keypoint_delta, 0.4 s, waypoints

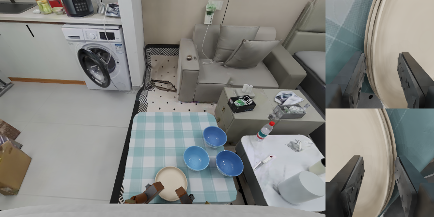R 123 1000 219, -14 83 54, 46 54 -71, 22. L -16 1000 244, 40 84 37, 71 -54 46, 22. Base. Camera 1056, 1 74 67, 100 -1 0

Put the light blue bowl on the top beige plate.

R500487499497496506500501500 L496487497497502499503497504
